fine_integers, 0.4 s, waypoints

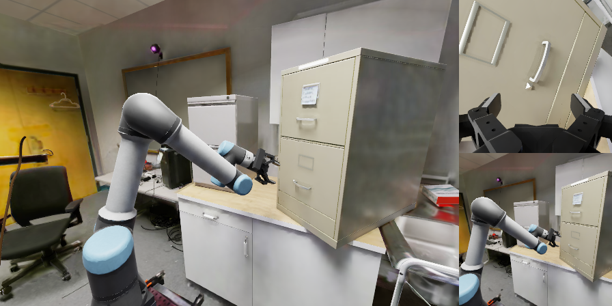R 638 -257 281, 61 -63 -49, -63 0 -78, 85. Camera -176 -528 583, 81 54 -23, 54 -84 -3
63813,-25664,28114,-14976,21079,-14979,8496

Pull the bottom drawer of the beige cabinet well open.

64384,-28691,26158,-10334,20665,-16466,8496
